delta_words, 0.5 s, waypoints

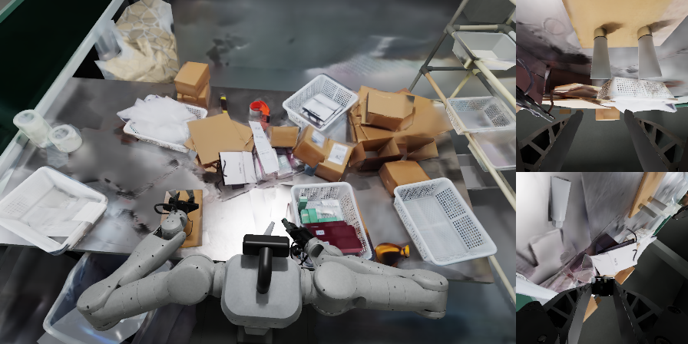R 146 1126 468, -53 38 76, -68 -72 -12, 25. L -306 1132 601, -3 45 89, -100 0 -3, 54. Camera 1305, 2 84 54, 100 -2 0

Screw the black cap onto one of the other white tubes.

R right 7 up 30 near 28 tipaway 13 cw 7 tipleft 14 close 25 L tipaway 0 open 1
